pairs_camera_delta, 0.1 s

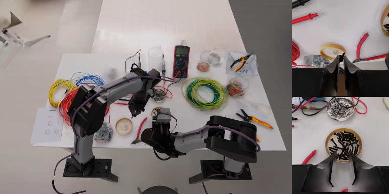R 69 110 870, 0 -67 74, 100 0 0, 26. L -53 81 851, -11 50 86, 90 42 -13, 9. Camera 843, -2 -49 -87

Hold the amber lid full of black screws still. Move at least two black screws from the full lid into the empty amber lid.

R: position x=+3 y=+7 z=+5 rotation rx=-1.7 ry=+1.2 rz=-1.7 grip=+1 | L: position x=-24 y=+10 z=-15 rotation rx=+3.6 ry=+2.7 rz=+2.6 grip=-9
